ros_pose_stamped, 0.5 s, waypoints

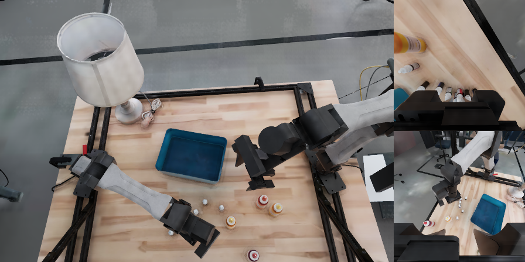R -109 -132 296, -25 71 -66, 94 33 1, 72. L -194 73 56, -4 -6 -100, -77 64 -1, 24. Camera -315 -61 1001, 45 8 -89, 0 -100 -9
right_pose: {position: {x: -0.1094, y: -0.1315, z: 0.2964}, orientation: {x: -0.524, y: -0.744, z: -0.243, w: 0.336}}
right_gripper: {position: 0.0722}
left_pose: {position: {x: -0.1941, y: 0.0728, z: 0.0558}, orientation: {x: 0.425, y: -0.904, z: 0.019, w: 0.033}}
left_gripper: {position: 0.0240}

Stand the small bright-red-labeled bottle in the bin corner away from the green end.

right_pose: {position: {x: -0.1094, y: -0.1316, z: 0.2963}, orientation: {x: -0.524, y: -0.744, z: -0.243, w: 0.336}}
left_pose: {position: {x: -0.1887, y: 0.0812, z: 0.0458}, orientation: {x: 0.426, y: -0.905, z: 0.004, w: 0.017}}
left_gripper: {position: 0.0245}
